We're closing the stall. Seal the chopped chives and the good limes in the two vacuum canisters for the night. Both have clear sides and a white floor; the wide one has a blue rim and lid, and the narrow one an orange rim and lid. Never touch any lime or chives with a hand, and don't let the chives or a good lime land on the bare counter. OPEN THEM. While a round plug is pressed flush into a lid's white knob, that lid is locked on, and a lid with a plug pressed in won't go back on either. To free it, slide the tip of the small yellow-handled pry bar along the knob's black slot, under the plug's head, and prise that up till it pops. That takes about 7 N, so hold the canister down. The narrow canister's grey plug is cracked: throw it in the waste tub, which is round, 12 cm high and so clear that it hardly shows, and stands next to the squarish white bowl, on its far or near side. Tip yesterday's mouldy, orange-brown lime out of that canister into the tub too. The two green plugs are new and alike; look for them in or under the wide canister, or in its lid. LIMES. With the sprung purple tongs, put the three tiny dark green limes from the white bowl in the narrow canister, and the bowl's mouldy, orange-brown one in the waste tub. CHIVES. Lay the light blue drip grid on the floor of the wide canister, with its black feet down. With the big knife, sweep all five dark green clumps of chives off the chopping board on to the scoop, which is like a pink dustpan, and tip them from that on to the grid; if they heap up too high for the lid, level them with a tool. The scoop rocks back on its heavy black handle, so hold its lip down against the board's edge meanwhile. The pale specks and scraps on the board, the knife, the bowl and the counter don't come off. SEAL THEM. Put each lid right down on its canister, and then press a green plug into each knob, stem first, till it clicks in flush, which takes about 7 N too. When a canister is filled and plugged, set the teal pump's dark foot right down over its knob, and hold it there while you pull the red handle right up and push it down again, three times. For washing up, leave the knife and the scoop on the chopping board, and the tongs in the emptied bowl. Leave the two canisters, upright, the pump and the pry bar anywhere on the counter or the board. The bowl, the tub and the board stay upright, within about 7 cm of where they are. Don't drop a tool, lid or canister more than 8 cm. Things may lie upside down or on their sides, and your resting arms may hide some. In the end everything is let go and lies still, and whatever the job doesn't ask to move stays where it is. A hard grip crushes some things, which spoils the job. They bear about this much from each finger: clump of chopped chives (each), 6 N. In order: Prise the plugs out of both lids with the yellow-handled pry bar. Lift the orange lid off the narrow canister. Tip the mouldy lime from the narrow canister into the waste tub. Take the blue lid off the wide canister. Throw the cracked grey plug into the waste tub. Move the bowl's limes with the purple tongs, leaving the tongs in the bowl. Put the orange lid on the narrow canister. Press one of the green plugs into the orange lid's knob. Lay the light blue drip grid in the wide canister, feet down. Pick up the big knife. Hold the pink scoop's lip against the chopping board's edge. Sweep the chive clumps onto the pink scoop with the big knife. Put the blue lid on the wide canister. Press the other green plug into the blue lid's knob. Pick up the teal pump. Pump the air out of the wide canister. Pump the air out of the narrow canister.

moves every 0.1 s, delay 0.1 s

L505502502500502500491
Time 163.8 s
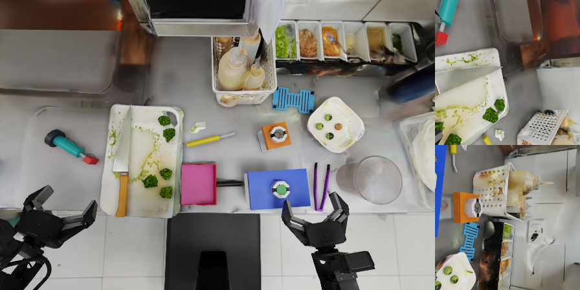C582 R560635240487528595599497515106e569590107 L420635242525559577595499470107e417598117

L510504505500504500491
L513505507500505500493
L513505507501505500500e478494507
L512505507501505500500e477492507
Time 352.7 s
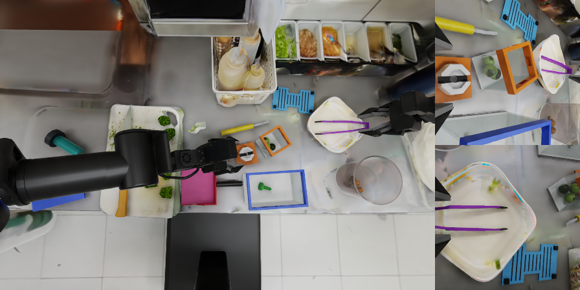C582 R616661285449586500504502600039e617578216 L522663264576564515519500402062e407587235

R500498501
hold
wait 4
L503503499500499501500
L506506499
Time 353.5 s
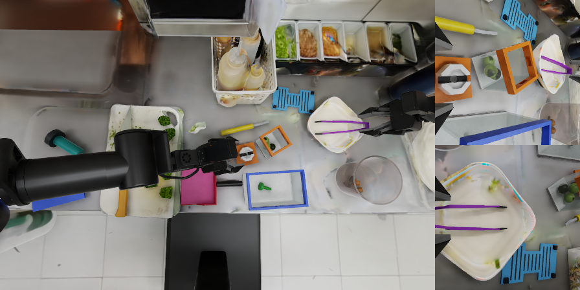C582 R616660285449586501504502600039e617578216 L522663264575564515519500402062e407587235

L508506498500499500500
L506506499500498500500
L504503499
L504503500
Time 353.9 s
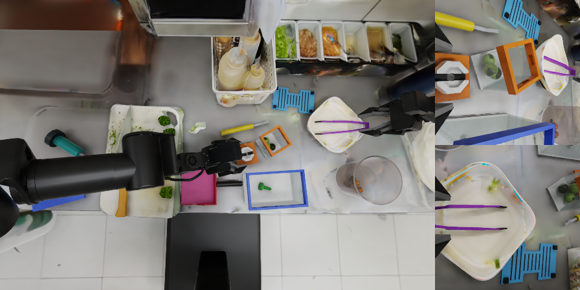C582 R616660285449586501504502600039e617578216 L525666264575565517521501402062e410589236

L504504502
L505504501
L505503501
L505502501
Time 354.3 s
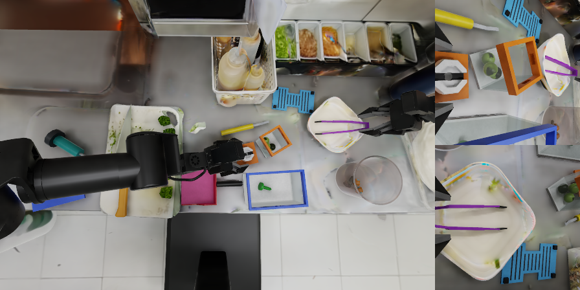C582 R616660285449586501504502600039e617578216 L526667264574565517522500402062e411590236

L504502502
L503502502
L503502501
L504502501
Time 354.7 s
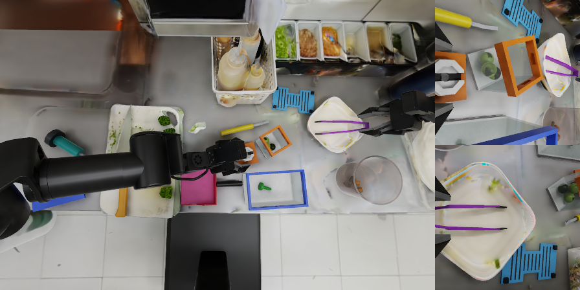C582 R616660285449586501504502600039e617578216 L528668264574565517522500402062e413591237

L504502501
L504502501
L504503501
L504503501
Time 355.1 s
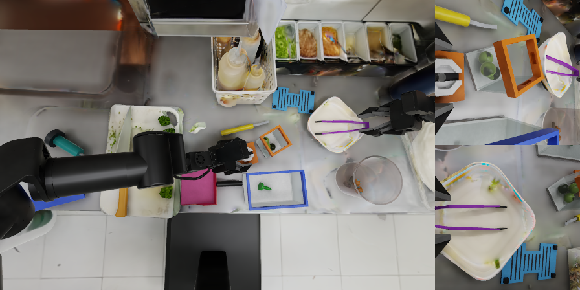C582 R616660285449586501504502600039e617578216 L529670265574565517522500402062e414592237

L504502501
L504502500
L503501500500500500495
L501500500500500500495
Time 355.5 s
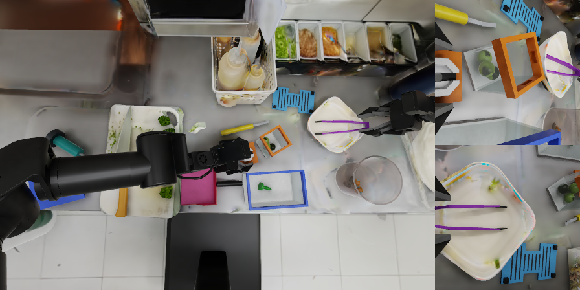C582 R616660285449586501504502600039e617578216 L530671265574565517522500402061e416593237

L500500501500500500495
L500500501500500500495
L500499501500500500495
L500499500500500500495
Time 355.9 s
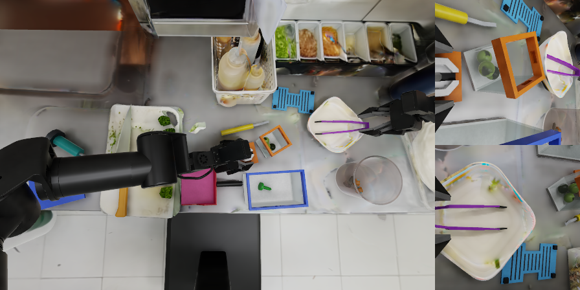C582 R616660285449586501504502600039e617578216 L530671265574565517522500402055e416593237

L500499500500500500495
L500499500500500500495
L500500500500500500495
L500500500500500500495
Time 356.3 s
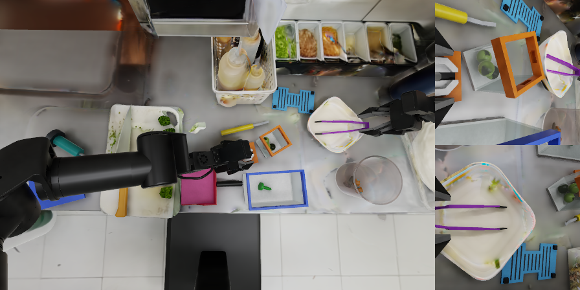C582 R616660285449586501504502600039e617578216 L531671265574565517522500402049e416593237

L500500501500500500495
L500500501500500500495
L500500501500500500495
L500500500500500500495
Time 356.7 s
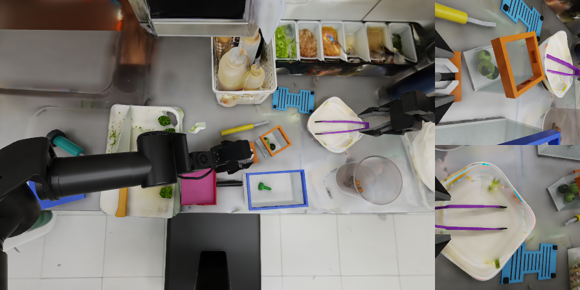C582 R616660285449586501504502600039e617578216 L530671265574565517522500402044e416593237

L500500500500500500495
L500500500500500500495
L500500500500500500509
hold
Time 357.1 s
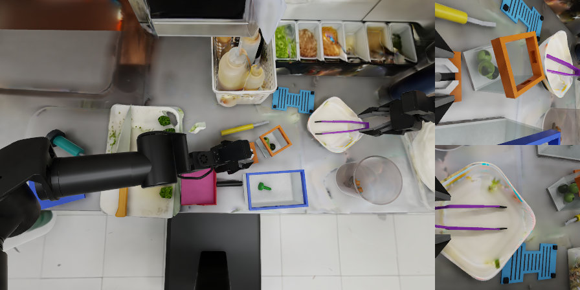C582 R616660285449586501504502600039e617578216 L530671265574565517522500402044e416593237

hold
hold
R500494500 L500495500
R500488500 L500491500
R500489501 L500491501
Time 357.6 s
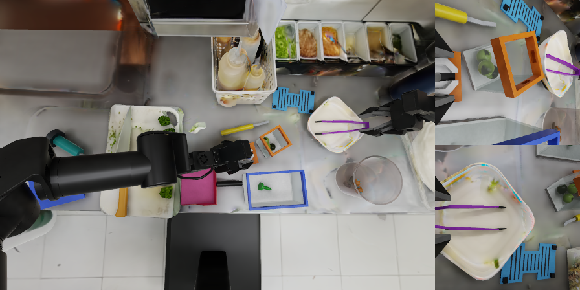C582 R615659285449586500504502600039e618577215 L530670265574565516521500402044e416592237

R500489500 L500491501
R500488500 L499490501
R501490500 L500491501
R499493499501499500500 L500489501501498499500
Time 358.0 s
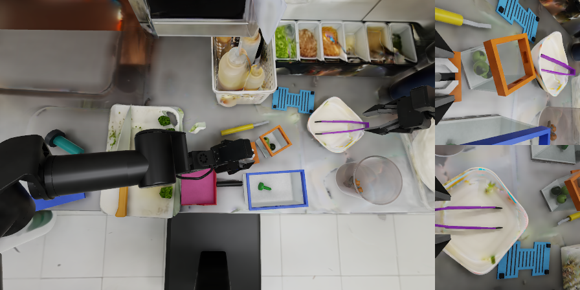C582 R616654285449586501504502600039e620573213 L530667265574565516521500402044e415591238

R497494497501498500500 L500486500500497499500
R496494497501498500500 L500484500500497500500
R496494497502498500500 L500484502501497500500
R496494497502498500500 L501483501500497500500
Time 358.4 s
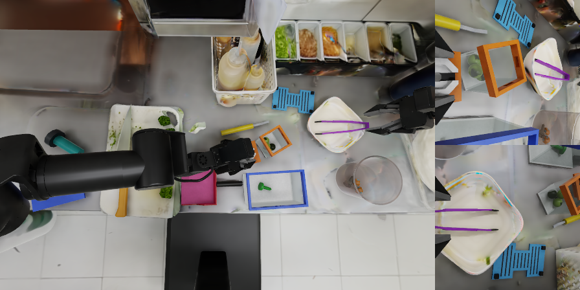C582 R614651284449586501502500600039e622571211 L530662265574565519526500403044e413589238

R497494497501498499500 L500484501500497500500
R496494498501498499500 L500483501501497499500
R497496499 L500490501
R496498497501497500500 L500490501500498500500
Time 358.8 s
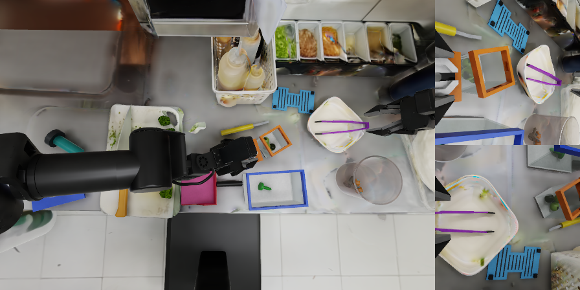C582 R613649283450586501499498600039e624569208 L530656265573565523530500405044e412587238

R494498494502496500500 L500487502500496500500
R492497494502495500500 L502483503501495499500
R492497494502495499500 L502484502501495500500
R491497494502495499500 L501484502500496500500
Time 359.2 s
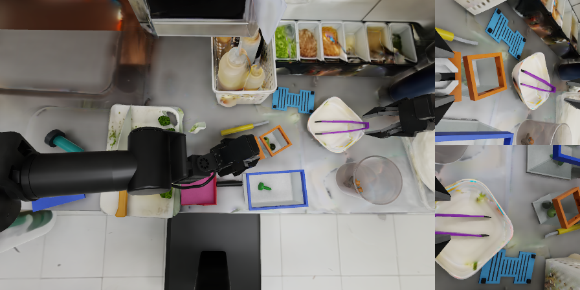C582 R610648281450587500493496600039e625568206 L530651266571565527536500407044e412586239

R492496493502496500500 L502483502500496499500
R492496494502496500500 L501484503501495500500
R496498496501497500500 L501490501
R494498496502497500500 L504494506500498499500
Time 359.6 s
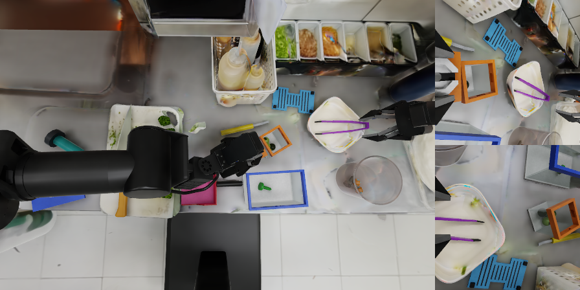C582 R607646279451587499487493599039e627566203 L531646267569565532542500409044e412585239

R492497494503495499500 L506497510500496499500
R490496493503494499500 L508497513500495500500
R490496493502494500500 L509498511500495500500
R490496493502495500500 L508497512500495500500
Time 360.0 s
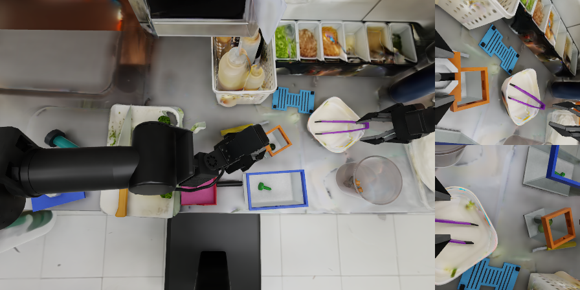C582 R604645277452588499480490597039e628565201 L533644271567565536547500412044e414585240

R493497495502496500500 L506498508500497499500
R492496495503496500495 L503499503
R490496493503494499495
R489495492503493499500
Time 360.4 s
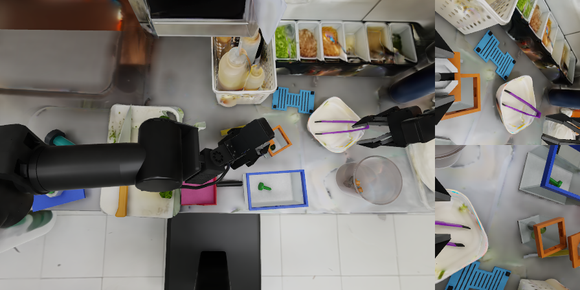C582 R601644274453588498473487596037e629564199 L535643274566564539550500414044e417585241

R488494493503494500500
R490495494503495500500
R490496494503494499500
R489496492503494499500
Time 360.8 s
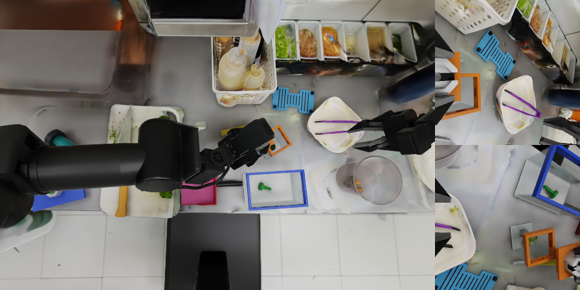C582 R596642271455589498465484592035e630564196 L535644274566564539550500414044e417586241

R487496492504493500500
R488496492503493500500
R490497494502495500500
R490497494503495500500
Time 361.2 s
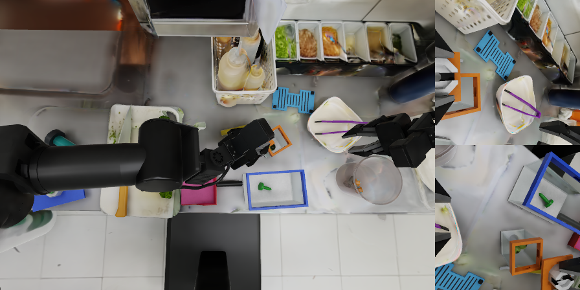C582 R592641268456590498456481588035e630563194 L535644274566564539550500414044e417586241

R489497492503494499500
R488497491503493499500
R488497492503493500500
R491497494503495500500
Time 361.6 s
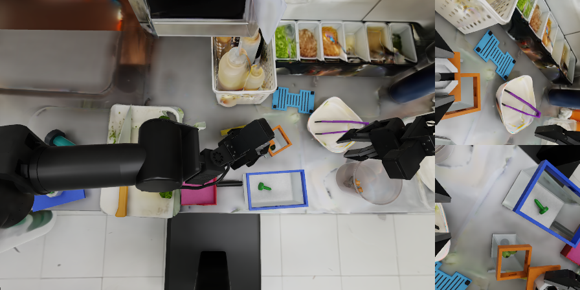C582 R587640265457590497449478583035e631562192 L535643274566564539550500414044e417586241

R490498494503495500495
R489498492503494499495
R488498491503493499500
R487498492503494500500
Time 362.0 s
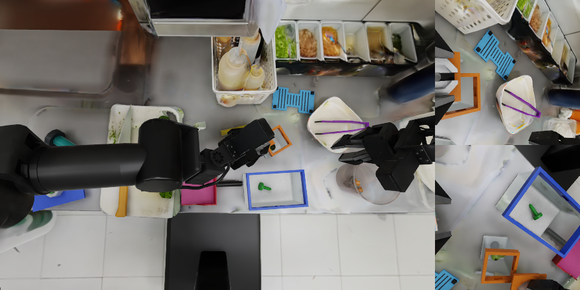C582 R583639262459591498442475577031e631562190 L535643274566564539550500414044e417586241

R490498494502495500500
R491499493502495500500
R489499492503494499500
R487499491503493499500
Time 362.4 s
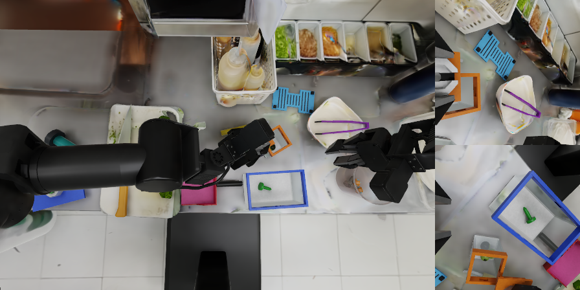C582 R579639259460591498435473572031e631562189 L535643274566564539550500414044e417586241

R487499492503493500500
R490499493503495500500
R490500493503495500500
R489500492503494500500
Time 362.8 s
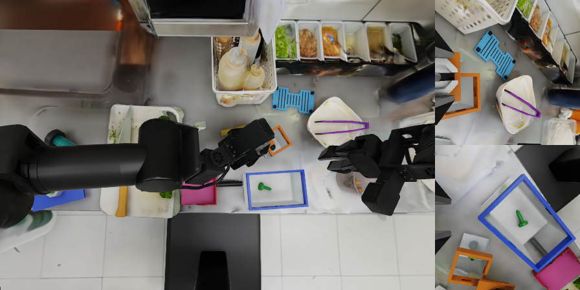C582 R574639256461592498429471564031e632562188 L535643274566564539550500414044e417586241

R488500491503493499500
R488500491503493499500
R487500491503493500500
R491500493502495500500
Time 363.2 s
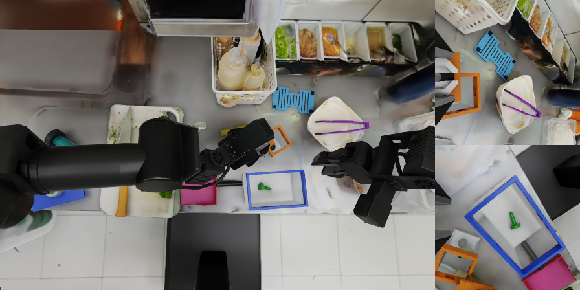C582 R570639253462593499423469556031e632562188 L535643274566564539550500414044e417586241

R491501493502495500495
R489502492502494499495
R487502490502493499500
R487503490503493500500
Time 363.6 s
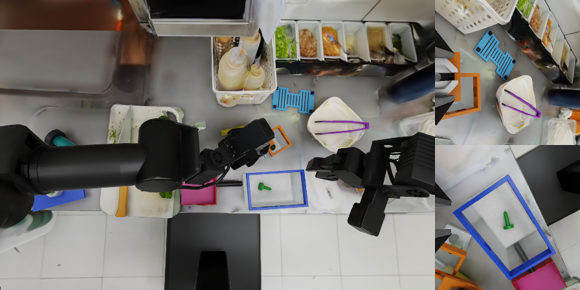C582 R566639250464593500418468548027e632562188 L535643274566564539550500414044e417586241

R489503491502495500500
R489503489501495499500
R489504490502493499500
R488505489503493500500
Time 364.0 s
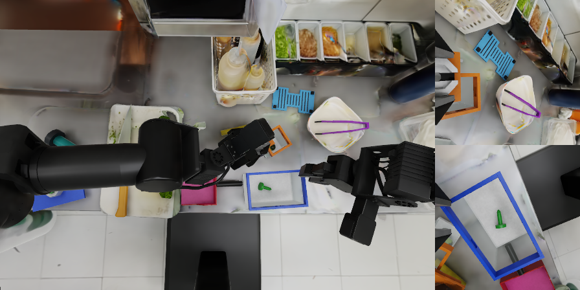C582 R561640247465594501414468540027e632562188 L535643274566564539550500414044e417586241

R488505489502493500500
R493503492500496500500
R493504494501496500500
R492505493502495499500
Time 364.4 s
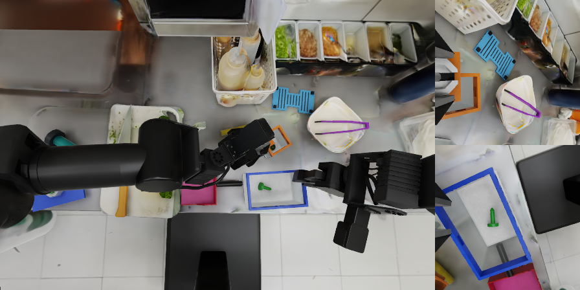C582 R558641245465594501411467532027e631562189 L535643274566564539550500414044e417586241

R491505491501495499500
R492505492501496500500e499507501
R492505493501496500500e499507501
R493505492500497500500
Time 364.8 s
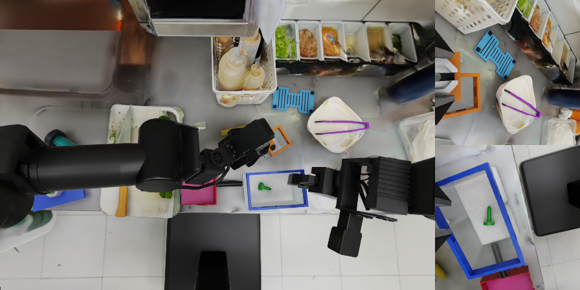C582 R555642243466594502409467525026e631563190 L535643274566564539550500414044e417586241

R494505493500497500495
R495504495501497500495
R495503495501497500500
R495503495
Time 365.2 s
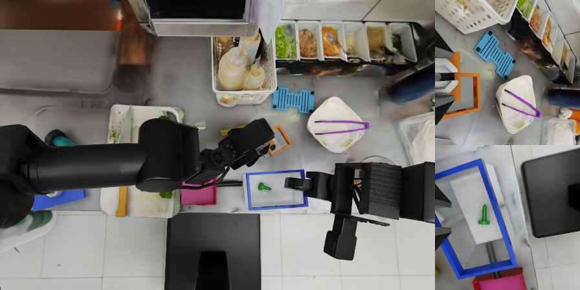C582 R553644241467594503408467521023e631564191 L535643274566564539550500414044e417586241

R495503495500498500500
R495504495500497500500
R495504495
R496503494500497500500
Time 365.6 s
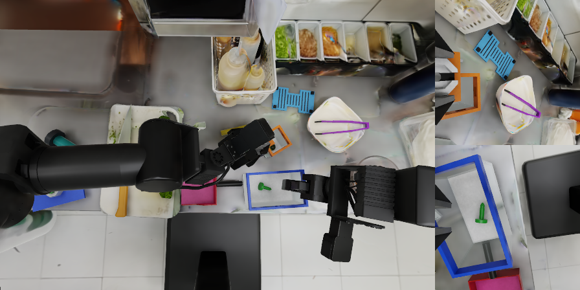C582 R551644240467594503407467518022e631565191 L535643274566564539550500414044e417586241

R496503495
R495503495500497500500
R495503495
R495503495500498500500
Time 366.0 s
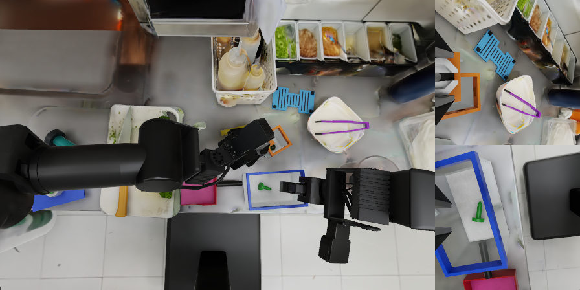C582 R550645239467595503407467515022e631565192 L535643274566564539550500414044e417586241

R496504495501498500500
R497503495
R498502496
R499502498
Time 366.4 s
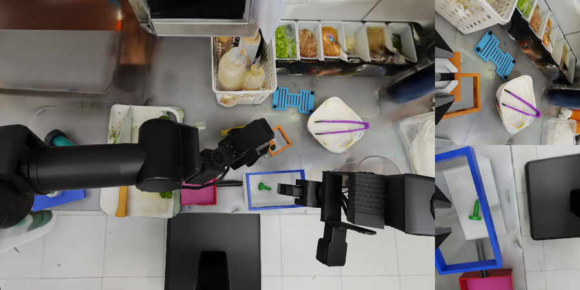C582 R549646238468595504406467512022e630566193 L535643274566564539550500414044e417586241

R499502498
R499501498
R500501498
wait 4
L506499501499500497500
L512498501498500494500
L515499500498500493500
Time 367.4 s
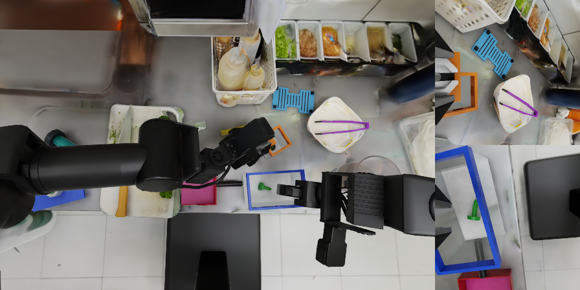C582 R548646238467594503406467512022e630566193 L536643274568562538550498414044e417587241

L515500499498500493500
L513500499498500495500
L513500500498500495500
L515498500498500493500
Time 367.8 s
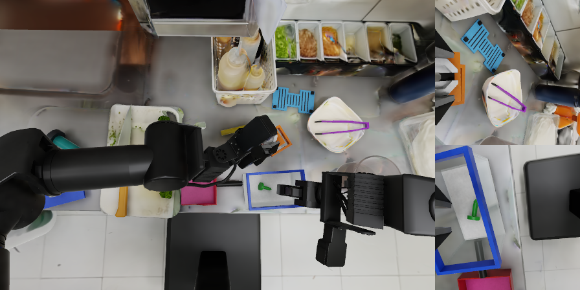C582 R548646238467594503406467512022e630566193 L542642274573557537550491414044e419590240

L515499500498500493500
L515499500498500493500
L513499500498500494500
L507504499499500497500
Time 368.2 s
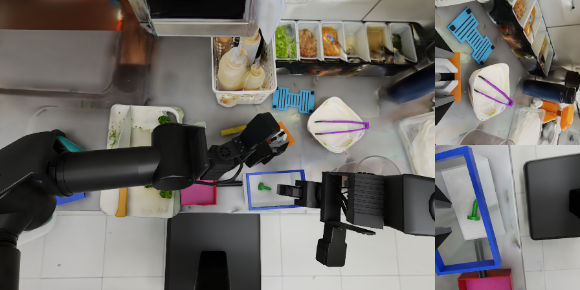C582 R548646238467594503406467512022e630566193 L548641274579550535549484414044e422593239

L503508499
L501510499
L501511498
L501507499
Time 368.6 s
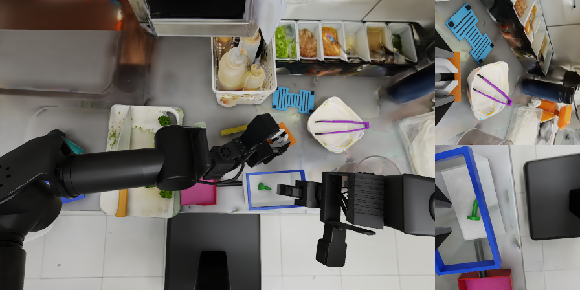C582 R548646238467594503406467512022e630566193 L549644274580549536549483414044e423595238

L499504499
L497502500
L495502500
L495502500
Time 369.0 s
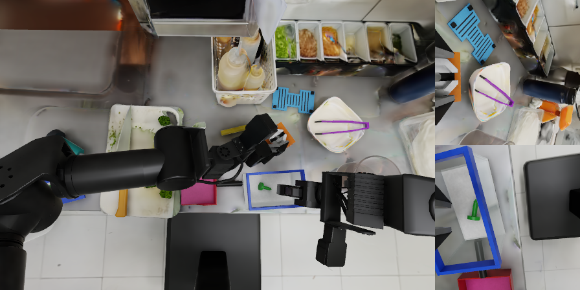C582 R548646238467594503406467512022e630566193 L548645275580549535549483414044e422596238

L497504500
L498506500
L499506499
L500506499500500504500
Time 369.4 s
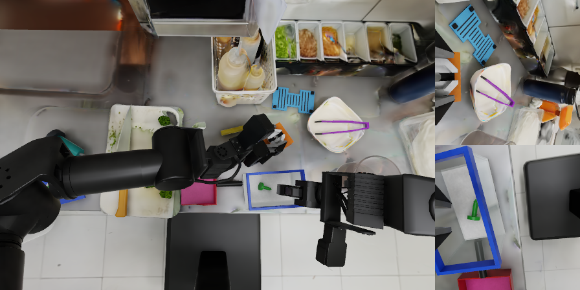C582 R548646238467594503406467512022e630566193 L547646275580549535548483414044e422596238

L501506499501500506500
L503504500502500507500
L502503500501500505500
L503503499501501505500
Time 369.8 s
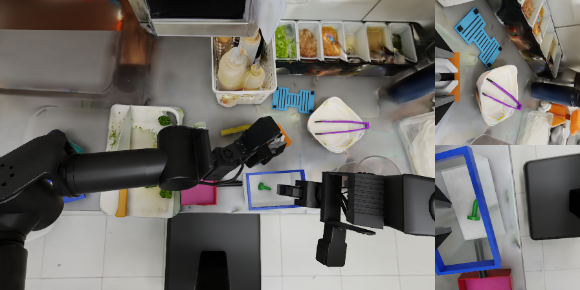C582 R548646238467594503406467512022e630566193 L548648274576554536550487414044e424595239

L502504501502500507500
L503504500502500508500
L502503500501501505500
L502503500501501505500
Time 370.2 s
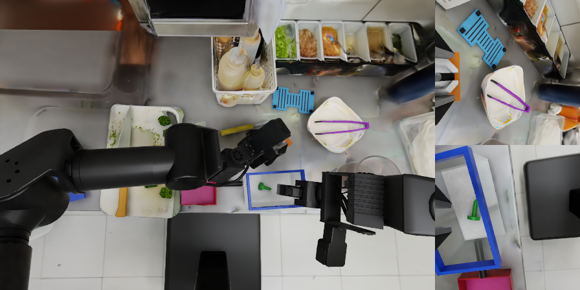C582 R548646238467594503406467512022e630566193 L549649274571559537551493414044e428593241

L501504500502500507500
L503505499502500508500
L502504499501500505500
L500502500
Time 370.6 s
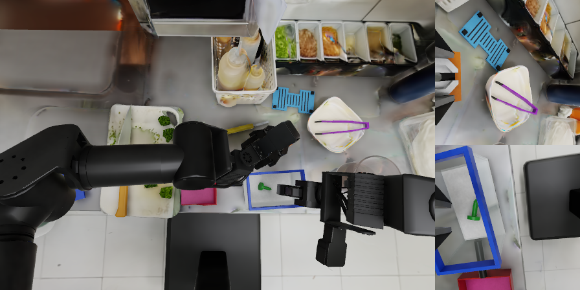C582 R548646238467594503406467512022e630566193 L550650274566564539551500414044e431591243

hold
hold
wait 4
R498506500 L500501500500500500514
R495511500 L500501500500500500512
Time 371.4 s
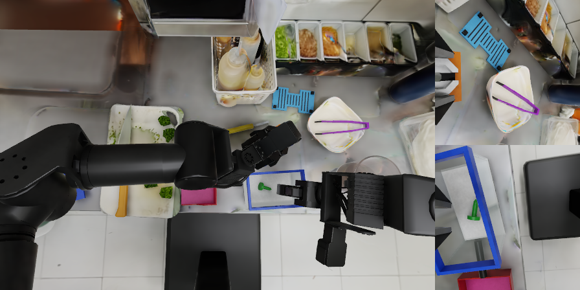C582 R548646238467594503406467512022e630566193 L549650274566565539551500414046e432591243

R494514500 L501500500500500500508
R494514500
R497509500
R497509500
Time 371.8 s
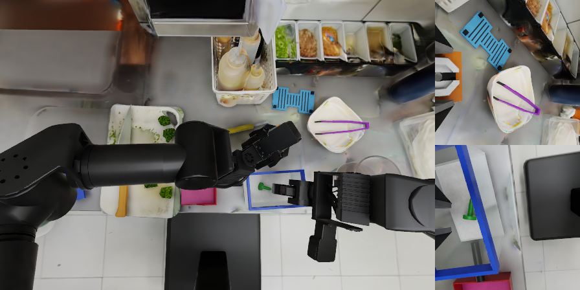C582 R546651238467594503406467512022e629568195 L550650274565565539551501414055e432591243

R496512501
R494514500
R495513500
R497508500
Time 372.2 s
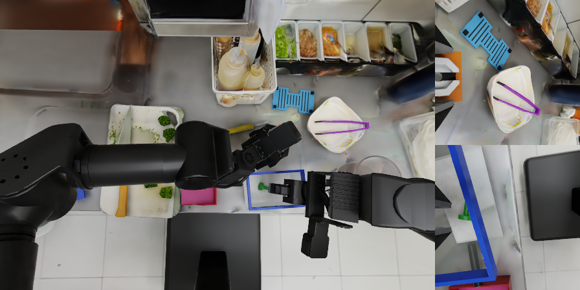C582 R545656238467594503406467512022e628570198 L550650274565565539551501414055e432591243

R497507500 L497497498
R497508501 L494494496
R497509500 L493493496
R497508500 L494493498
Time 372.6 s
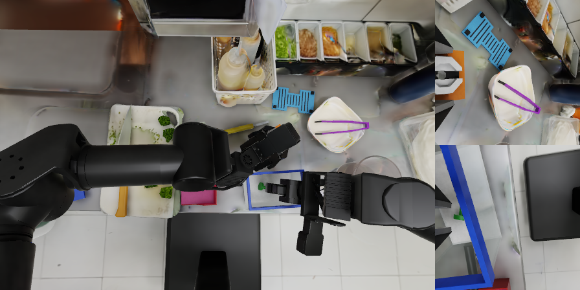C582 R544659238467594503406467512022e627571199 L548649273565565539551500414055e430591243

R497507500 L494494498
R497506501 L494494498
R498505501 L496495499
R498505500 L496495499
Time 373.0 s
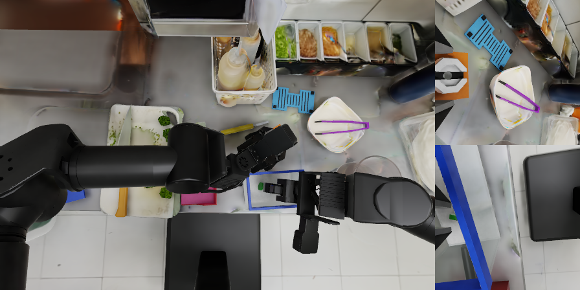C582 R543662238467594503406467513022e627573200 L546647272565565539551500414055e428590243

R498505500 L496495499
R498504500 L496496499
R498504501 L497496499
R498505501 L496496499
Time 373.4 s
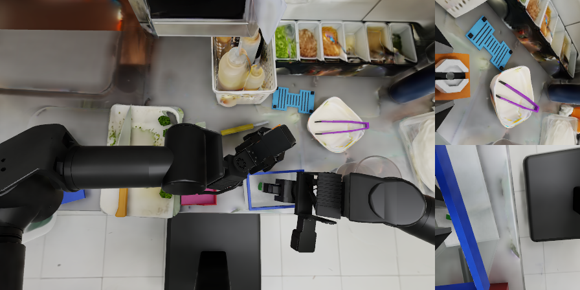C582 R542664238467594503406467513022e626574201 L545646271565565539551500414055e427589243

R498505501 L496495499
R498504501 L496495499
R498504501 L497495499
R499504500 L497496499
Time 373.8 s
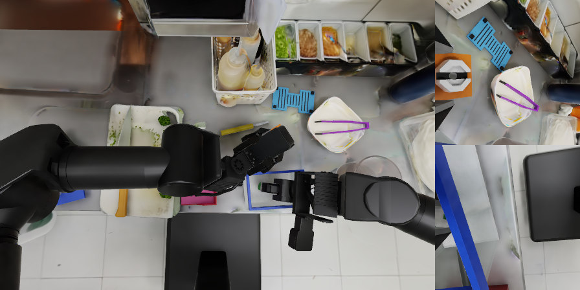C582 R542665238467594503406467513022e626575202 L544645270565565539551500414055e425589243

R499504500 L496496499
R498505501 L496496499
R498504501 L497496499
R499502500 L498497500
